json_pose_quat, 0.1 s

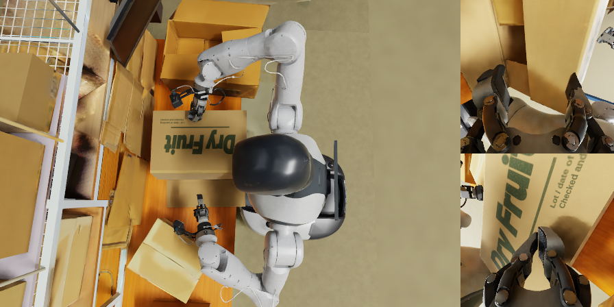R 363 -240 307, 27 68 -68, 36 -73 -59, 0. L 319 101 258, 25 -79 -56, 3 -57 82, 80. Camera 192 98 1485, 1 -17 -99, -100 -5 0
{"right": {"position": [0.363, -0.240, 0.307], "rotation": [0.350, -0.909, -0.122, -0.193], "gripper": 0.000}, "left": {"position": [0.319, 0.101, 0.258], "rotation": [0.458, 0.879, 0.075, 0.106], "gripper": 0.080}}

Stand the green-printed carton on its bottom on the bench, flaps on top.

{"right": {"position": [0.363, -0.240, 0.304], "rotation": [0.351, -0.908, -0.122, -0.193]}, "left": {"rotation": [0.458, 0.880, 0.075, 0.106]}}
